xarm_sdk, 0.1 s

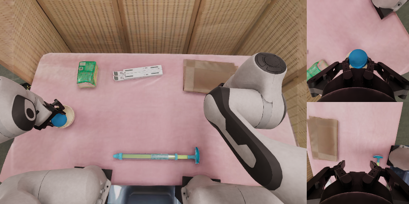R 327 -260 224, 0 0 -100, -100 -8 0, 85. L 252 423 120, -1 -9 -100, -84 55 -4, 52. Camera 81 -10 878, 36 1 -93, 8 -100 2
right.set_servo_cartesian([326.9, -260.2, 223.7, -179.9, 0.0, -85.6])
right.set_gripper_position(848)
left.set_servo_cartesian([252.2, 423.4, 120.1, -177.6, -4.7, -123.5])
left.set_gripper_position(515)

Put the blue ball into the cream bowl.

right.set_servo_cartesian([326.8, -260.4, 223.7, -180.0, 0.1, -85.6])
right.set_gripper_position(850)
left.set_servo_cartesian([281.7, 447.0, 115.4, -180.1, 0.3, -123.0])
left.set_gripper_position(113)
